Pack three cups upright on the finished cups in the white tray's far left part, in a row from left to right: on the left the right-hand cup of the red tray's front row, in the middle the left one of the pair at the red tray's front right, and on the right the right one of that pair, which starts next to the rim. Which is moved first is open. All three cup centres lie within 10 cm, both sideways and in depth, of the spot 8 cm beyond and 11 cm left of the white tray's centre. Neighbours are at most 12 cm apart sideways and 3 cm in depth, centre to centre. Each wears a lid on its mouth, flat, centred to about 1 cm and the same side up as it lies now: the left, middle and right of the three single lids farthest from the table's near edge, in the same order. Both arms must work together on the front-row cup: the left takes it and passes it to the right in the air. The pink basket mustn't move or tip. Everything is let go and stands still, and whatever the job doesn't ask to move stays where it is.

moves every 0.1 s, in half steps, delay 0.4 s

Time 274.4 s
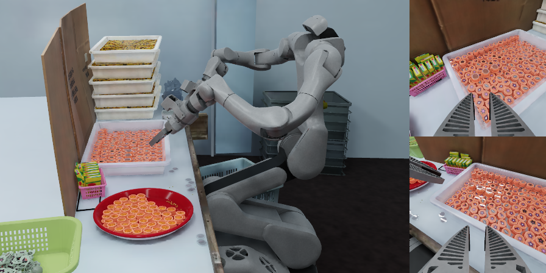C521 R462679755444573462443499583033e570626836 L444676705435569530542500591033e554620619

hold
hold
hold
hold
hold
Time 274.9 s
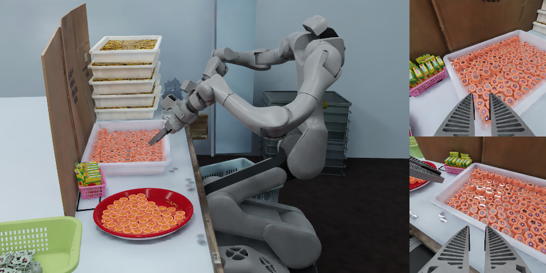C521 R462679755444573462443499583033e570626836 L444676705434569530542500591033e554620619

hold
hold
hold
hold
hold
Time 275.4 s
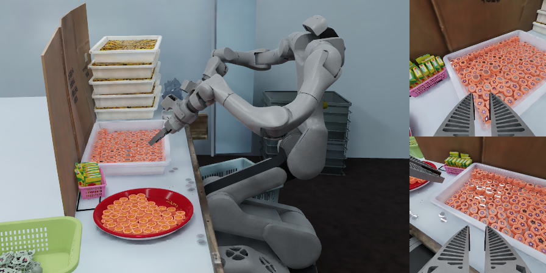C521 R462679755444573462443499583033e570626836 L444676705434569530542500591033e554620619

hold
hold
hold
hold
hold
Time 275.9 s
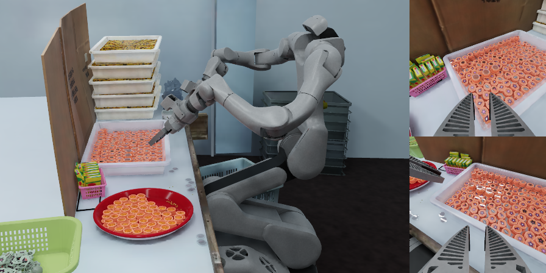C521 R462679755444573462443499583033e570626836 L444676705434569530542500591033e554620619

done
